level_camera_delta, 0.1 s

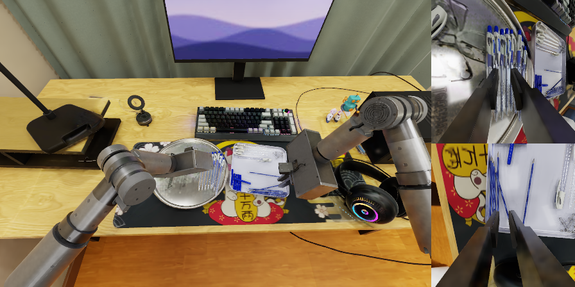R 198 520 235, -28 96 1, 5 0 100, 12. L -34 536 291, 49 79 37, 86 -50 -8, 15. Camera 567, 0 81 58, 100 0 0

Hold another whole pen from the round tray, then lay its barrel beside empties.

R500500500500500500499 L501502500500500500501
